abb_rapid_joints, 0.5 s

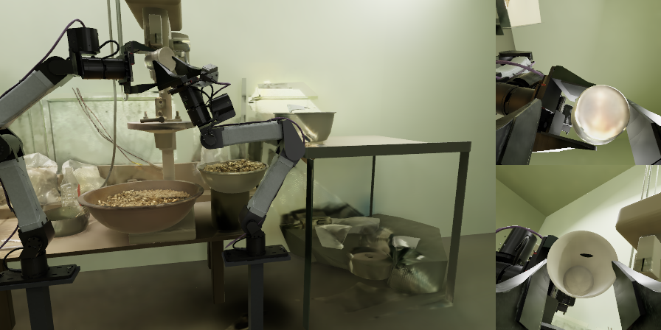R joints 88 60 55 73 -3 -46, 23 -67 598, -5 38 93, 67 -67 31, 63. L joints -86 78 116 -36 -23 -89, 56 -38 583, 45 -89 4, -2 4 100, 86. Camera -976 -91 474, 96 -20 -18, -21 -98 -1
T_ROB_R: MoveAbsJ [88.0,60.3,54.6,73.5,-3.2,-45.8], vmax, fine, tool0;
T_ROB_R: g_MoveTo 63.2;
T_ROB_L: MoveAbsJ [-86.2,77.6,116.3,-36.2,-22.8,-89.1], vmax, fine, tool0;
T_ROB_L: g_MoveTo 86.3;

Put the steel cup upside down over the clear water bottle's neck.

T_ROB_R: g_MoveTo 22.7;
T_ROB_L: MoveAbsJ [-84.9,79.3,119.1,-35.0,-20.5,-88.9], vmax, fine, tool0;
T_ROB_L: g_MoveTo 83.0;
